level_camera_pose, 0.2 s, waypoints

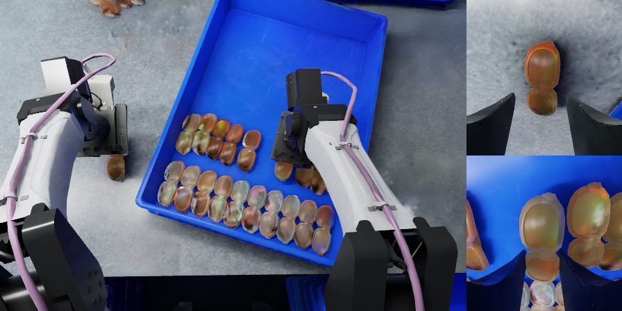R 148 663 225, 8 97 25, 96 0 -29, 34. L -240 659 239, -3 96 29, 100 0 8, 56. Camera 706, 4 94 33, 100 -4 0
R537666306508597525596500471034 L440665310497596529600500508056

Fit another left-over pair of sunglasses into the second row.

R537667306507597524596500473023 L440670309499596526600499506056
